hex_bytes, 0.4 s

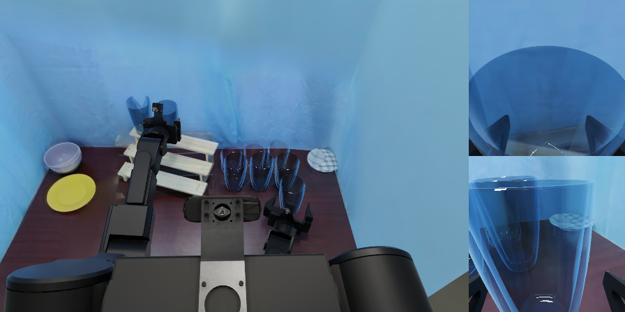R 201 847 548, 35 6 93, 94 -1 -35, 99. L -203 719 778, 11 24 96, 99 0 -12, 67. Camera 908, 2 75 66, 100 -2 0

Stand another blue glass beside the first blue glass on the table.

9717F363481780A80F01387C80B7BA8077F9808BB3
